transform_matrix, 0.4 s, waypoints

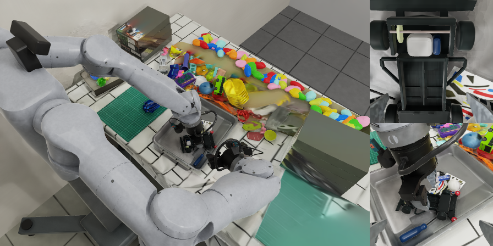R 357 -353 188, 34 72 -60, 91 -43 -1, 78. L 416 -223 35, 18 -16 -97, 59 80 -2, 68. Camera -79 -604 1050, 41 39 -82, 69 -73 0
right matrix: 0.260 0.905 0.337 0.357 0.544 -0.425 0.724 -0.353 0.798 -0.005 -0.603 0.188; gripper: 0.078
left matrix: -0.783 0.595 0.183 0.416 0.573 0.803 -0.161 -0.223 -0.243 -0.021 -0.970 0.035; gripper: 0.068

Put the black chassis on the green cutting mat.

right matrix: 0.261 0.905 0.337 0.357 0.543 -0.426 0.724 -0.353 0.798 -0.006 -0.603 0.188
left matrix: -0.783 0.595 0.179 0.416 0.574 0.803 -0.161 -0.226 -0.240 -0.024 -0.971 0.021
